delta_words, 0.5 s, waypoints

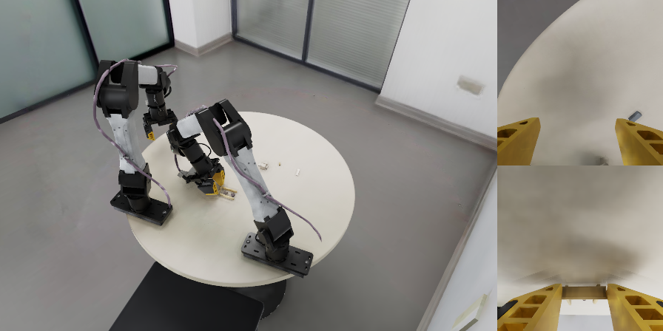R -106 862 773, 44 88 -17, 37 0 93, 39. L -316 800 981, 0 100 -3, 92 1 39, 68. Camera 877, 0 70 71, 100 0 0

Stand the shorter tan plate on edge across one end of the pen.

R right 2 down 1 near 3 tipright 1 close 5 L right 0 open 1
